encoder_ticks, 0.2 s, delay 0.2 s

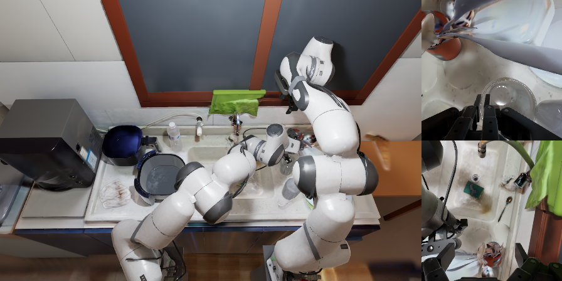R joints 6 15 -12 -83 12 95 -108, 627 -310 398, -3 16 -99, 99 17 0, 88. L joints -57 48 7 -78 -23 147 31, 500 -361 127, 13 -38 -92, -93 -36 2, 8. Camera -124 42 1277, 54 0 -84, -1 -100 0
2113,2216,1912,1099,2186,3127,820,88,1398,2596,2127,1160,1789,3717,2405,8

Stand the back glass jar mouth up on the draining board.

2113,2216,1912,1099,2186,3128,820,88,1389,2648,2139,1210,1806,3702,2392,0
